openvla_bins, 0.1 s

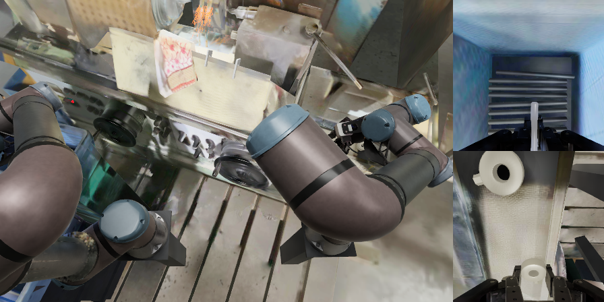R 356 -31 981, -47 26 84, -31 85 -43, 36. L -621 12 897, 1 46 89, 28 -85 44, 10. Camera 998, -1 -46 -89

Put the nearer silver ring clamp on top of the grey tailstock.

128 128 128 128 128 128 0 128 129 131 128 128 128 7
